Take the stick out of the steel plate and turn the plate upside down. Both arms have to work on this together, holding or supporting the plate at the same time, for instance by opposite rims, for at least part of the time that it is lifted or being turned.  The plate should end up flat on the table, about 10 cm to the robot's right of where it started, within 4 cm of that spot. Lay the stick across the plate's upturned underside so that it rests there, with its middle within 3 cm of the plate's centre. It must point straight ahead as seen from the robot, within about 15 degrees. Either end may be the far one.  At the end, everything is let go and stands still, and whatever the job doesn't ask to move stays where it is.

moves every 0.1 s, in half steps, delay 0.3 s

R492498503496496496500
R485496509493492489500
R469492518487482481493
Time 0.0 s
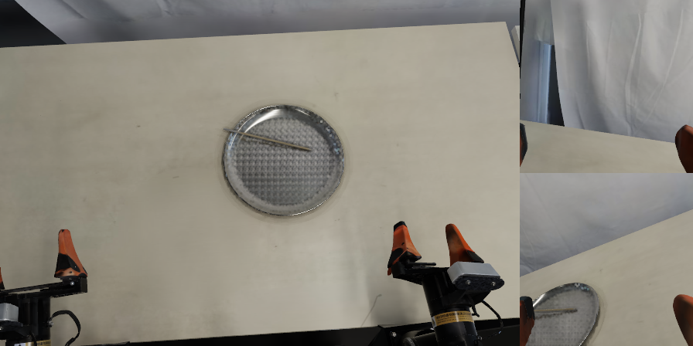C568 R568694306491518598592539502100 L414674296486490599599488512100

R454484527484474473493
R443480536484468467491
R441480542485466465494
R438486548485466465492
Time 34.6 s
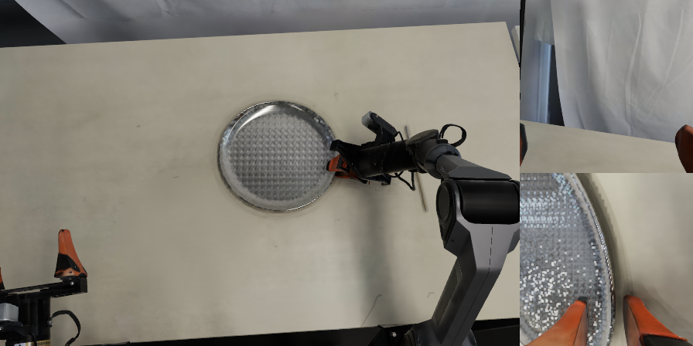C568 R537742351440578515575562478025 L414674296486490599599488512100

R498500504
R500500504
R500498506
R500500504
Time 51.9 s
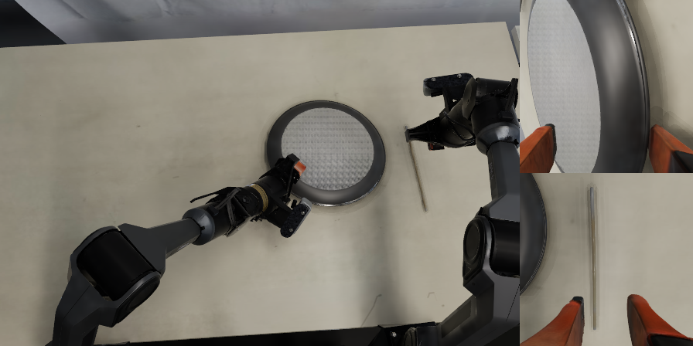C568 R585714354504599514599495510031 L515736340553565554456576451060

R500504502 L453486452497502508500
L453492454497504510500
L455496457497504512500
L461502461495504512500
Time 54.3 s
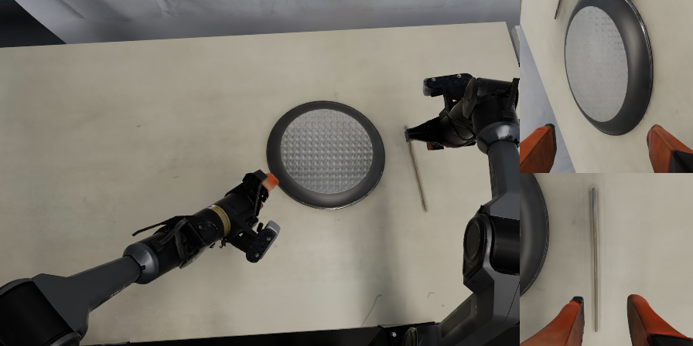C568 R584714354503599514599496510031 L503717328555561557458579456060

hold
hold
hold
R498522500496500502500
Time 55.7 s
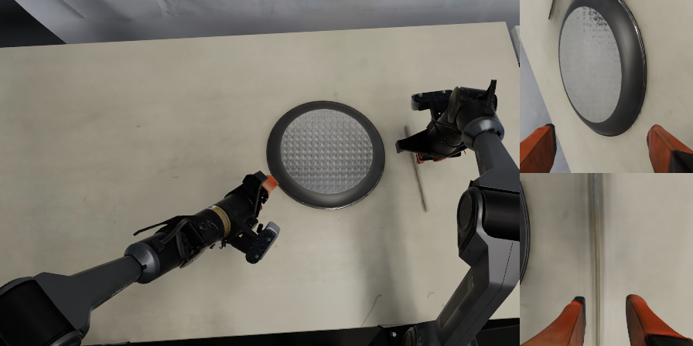C568 R584734354501600501599499511027 L503718327555561557457579456060

R492530499
R492524501
R492522501
R492514499
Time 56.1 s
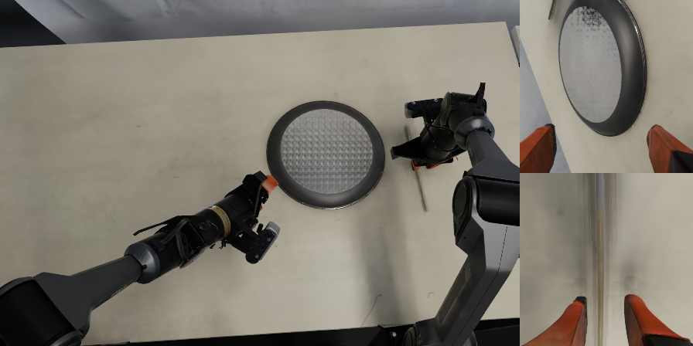C568 R584741353500600498599500512026 L503718327555561557457579456060

R492516495
R492518495
R492520493
R492520493
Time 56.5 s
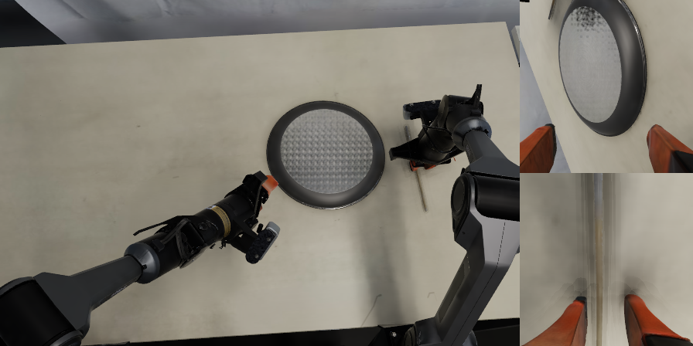C568 R584743354500600498599500512026 L503718327555561557457579456060

R492514493
R492508495
R492508495
R492508495
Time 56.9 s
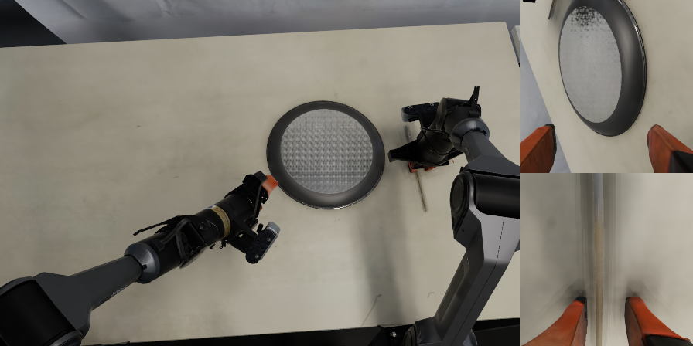C568 R584745354500600498599500512026 L503718327555561557457579456060

R492508495
R492506495
R492506495
R494506496
R494506496
R494506496
R494506496
R494506496
R494506496
R494506496
R494506496
R494506496
R496506496
R496506496498500500474
R494506496498500500474
R498506494496500500487
R499506492
R498504494
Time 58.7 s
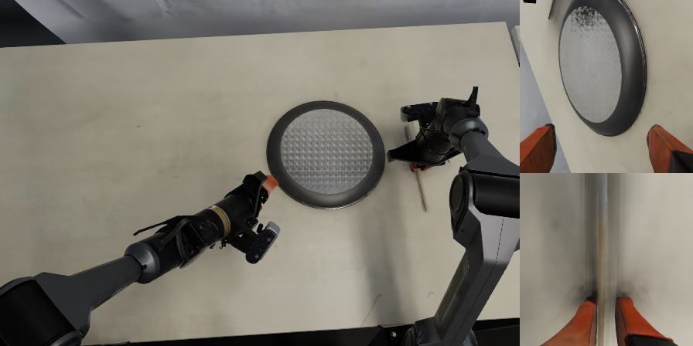C568 R583745355500600499599500513003 L503718327555561557457579456060

R499506492
R499506492
R499504492
R499504492
R498504494
R499506492
R501504492
R499506492
R501504492
R500504494
R500504494
R500504496
R500504496
R500504496
R500504496
R500504496
R500504496
R500504496
R500504496
R500504496
R500484496
R500464496
R498438496
R500412500
R479398516508502501497
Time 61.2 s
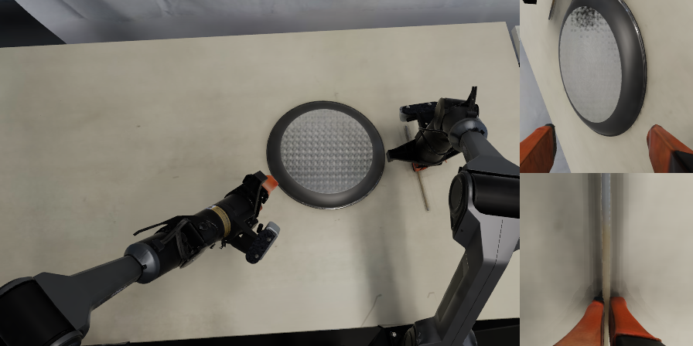C568 R583745354500600498599500514003 L503718327555561557457579456060

R454394529512504499497
R430422531514504499497
R420446530514506501497
R420460528514506501497
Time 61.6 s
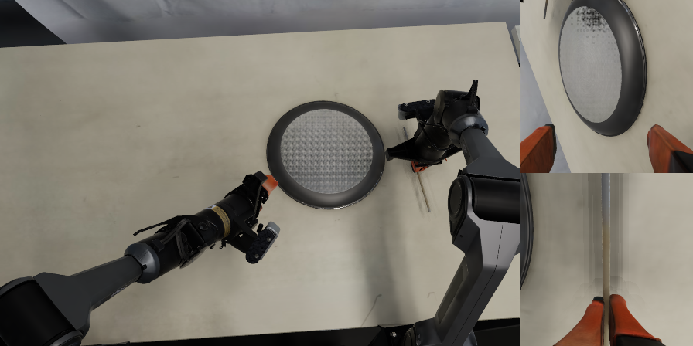C568 R577736353500600494599501515003 L503718327555561557457579456060

R448462526512506501497
R450466530514506501497
R441470532514506503497
R427472533512506503497
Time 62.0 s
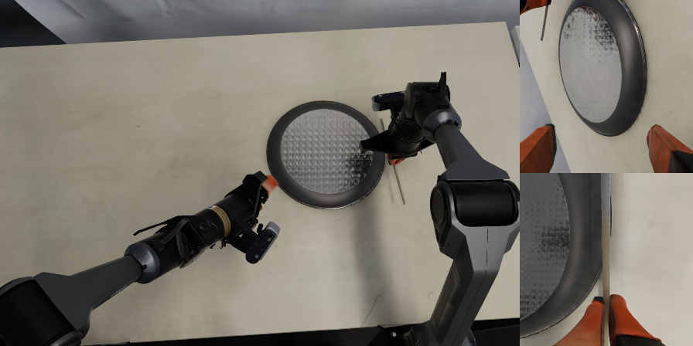C568 R564735354500600495599501515003 L503718327555561557457579456060

R446474528512504503497
R444474528512504503497
R438474529512506503497
R425474535512506503497
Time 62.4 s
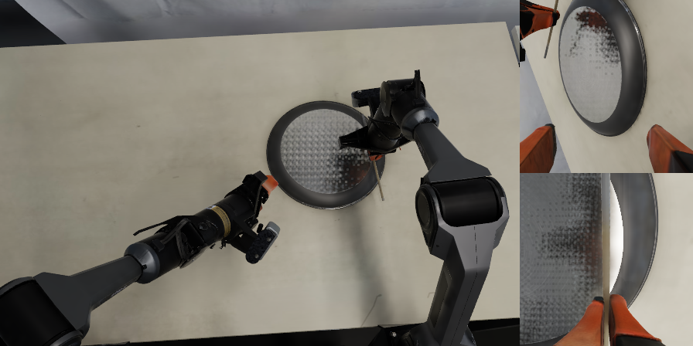C568 R553735356500600497599501514003 L503718327555561557457579456060

R446472530512506503497
R452478525510504501497
R458484523508506501497
R458486525506506500497
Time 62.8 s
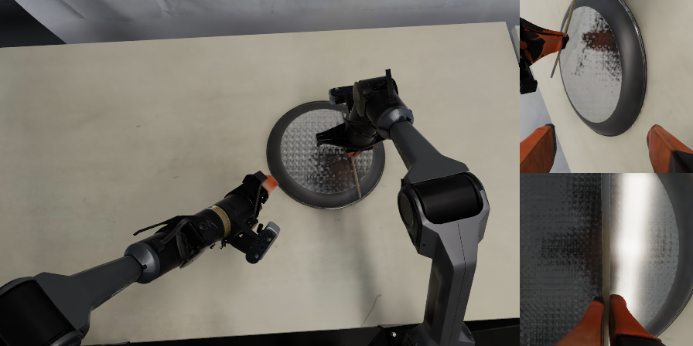C568 R542735359499600500599501513003 L503718327555561557457579456060

R468482524506504500497
R482486521
R495490518504502500497
R501492518
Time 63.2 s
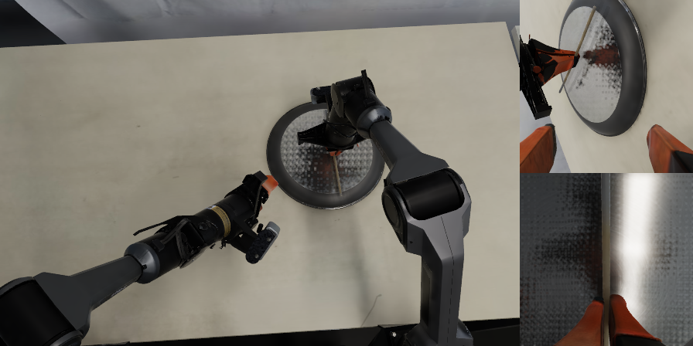C568 R534738360500600499599500512003 L503718327555561557457579456060

R503486520504504500497
R503484520
R503484520504502500497
R503490518
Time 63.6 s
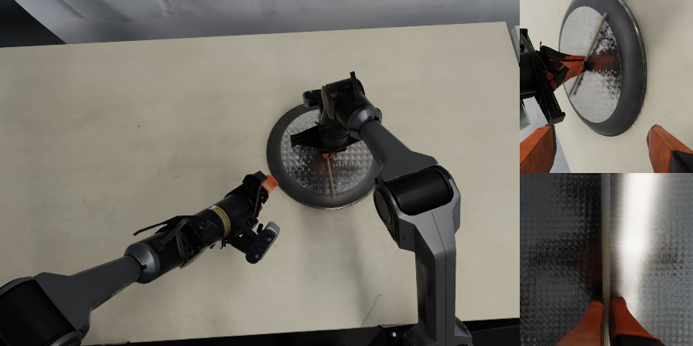C568 R534741359500600497599500512003 L503718327555561557457579456060

R503496516
R505496514502502500497
R505496512
R505494512
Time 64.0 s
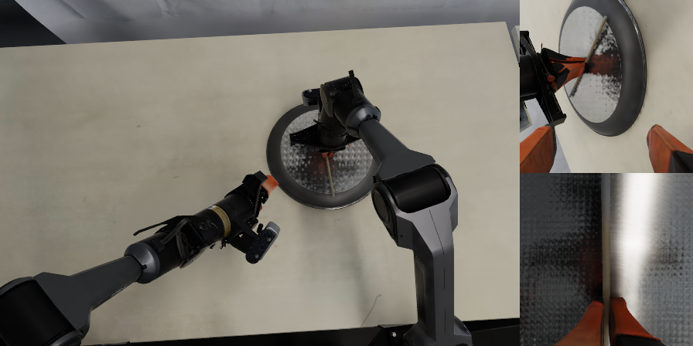C568 R534741360501600496599500511003 L503718327555561557457579456060

R505494512
R505496512
R505496512
R505496510
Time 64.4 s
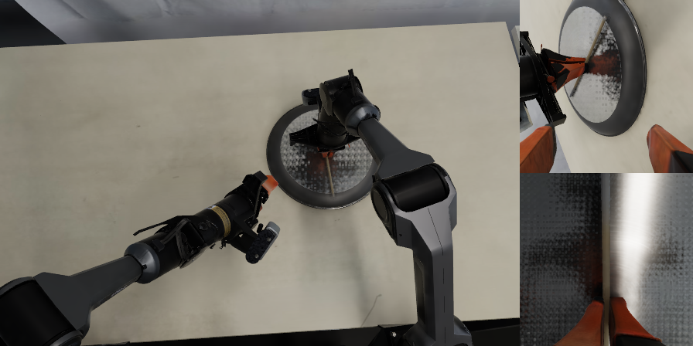C568 R533741360501600495599500511003 L503718327555561557457579456060

R505496508
R505496508
R506496506
R506496506
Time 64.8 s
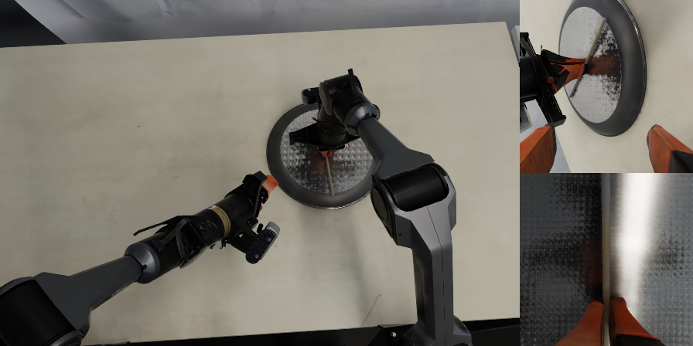C568 R533741361501600496599500511003 L503718327555561557457579456060

R504496504
R504496504
R502496502
R502496502
hold
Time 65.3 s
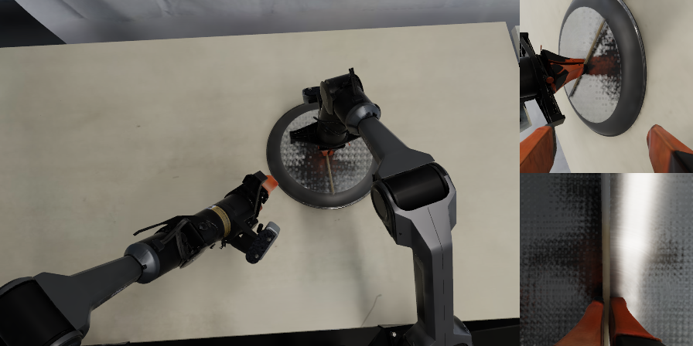C568 R534741361501600496599500511003 L503718327555561557457579456060

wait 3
R500498500502500500523
R500498500502500500523
R500498500502500500516
hold
R500498496
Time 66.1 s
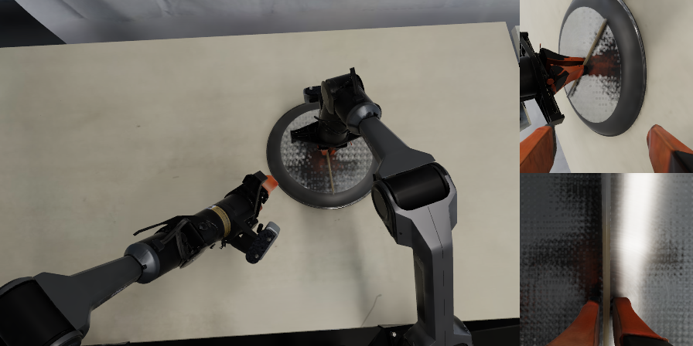C568 R534741362500600497599500510023 L503718327555561557457579456060

R500498496
R500498496
R500482496502500500500
R500466498506500500500
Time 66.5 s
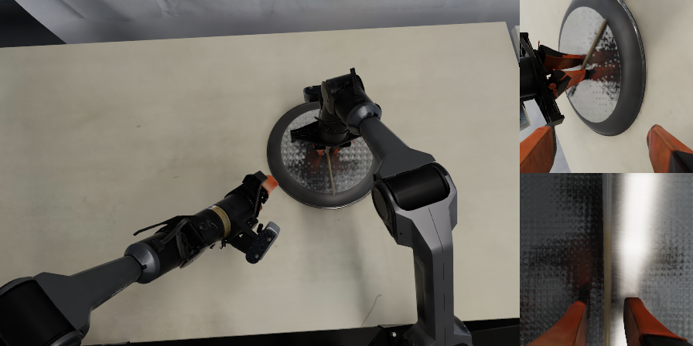C568 R534741362500600498599500510024 L503718327555561557457579456060

R498442500510500503500
R496420504516498505500
R510408499518498507500
R527404490518498505500
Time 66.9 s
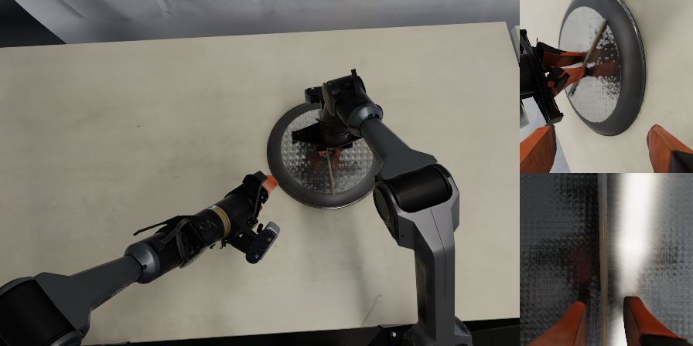C568 R535739361501600499600499510025 L503718327555561557457579456060

R550408480516500505500
R562414477516498503500
R556430480514498503500
R541444487512496501500
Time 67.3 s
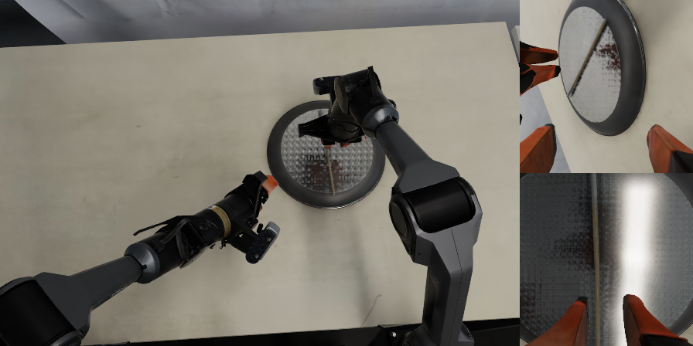C568 R539725359498600507600501509025 L503718327555561557457579456060

R520464495510496501500
R506478502506496500500
R498486506506496502500
R496488506504496502500
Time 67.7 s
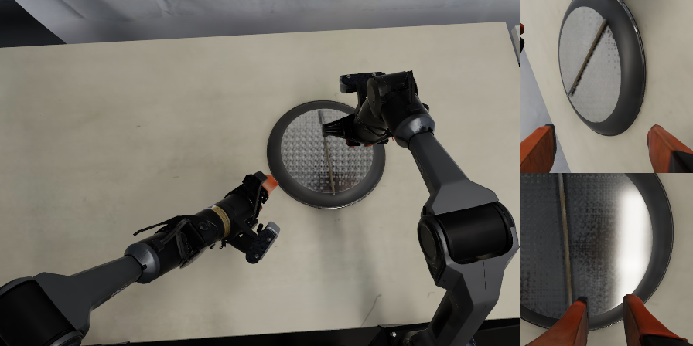C568 R547716355498599512600501508025 L503718327555561557457579456060

R496488506
R496486506
R496488506
R496490506
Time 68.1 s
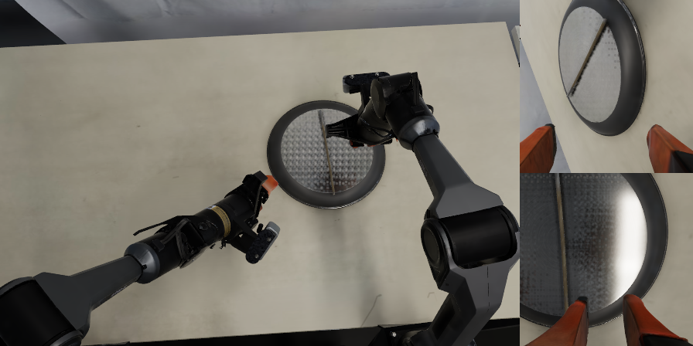C568 R548716355498599512600501510025 L503718327555561557457579456060

R496492506
R496494504
R498496502
hold
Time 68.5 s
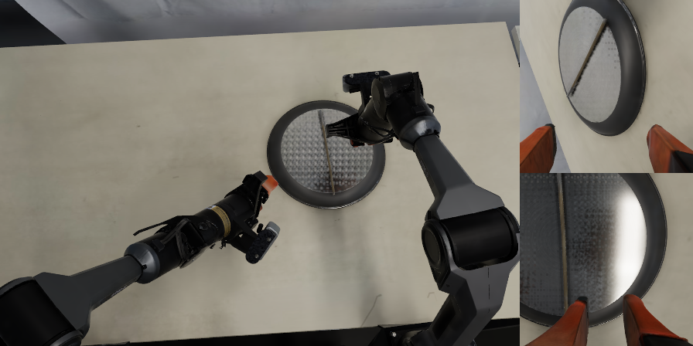C568 R548715356497599513599501511025 L503718327555561557457579456060

hold
hold
hold
hold
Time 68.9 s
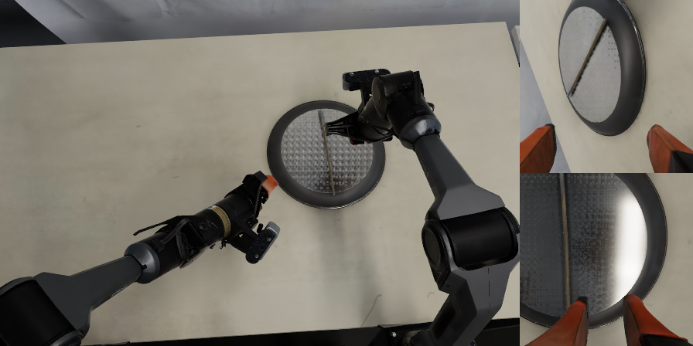C568 R547714356497599514599502511025 L503718327555561557457579456060

hold
hold
hold
hold
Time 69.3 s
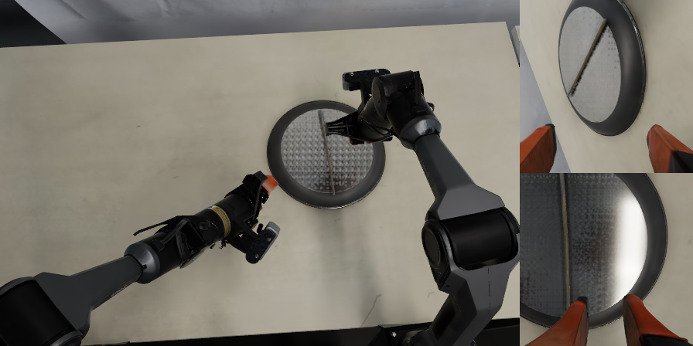C568 R547714356497599514599502511025 L503718327555561557457579456060

hold
hold
hold
hold
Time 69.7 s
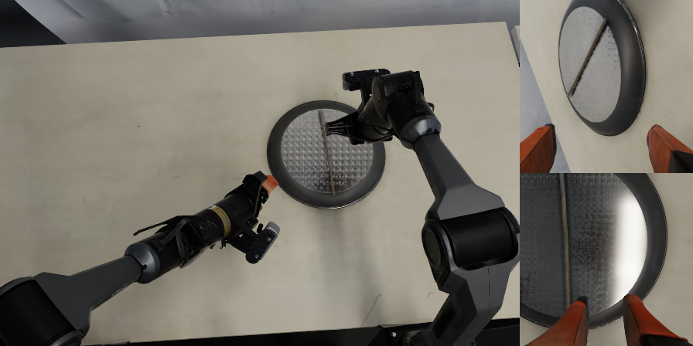C568 R547714356497599514599502510025 L503718327555561557457579456060

done
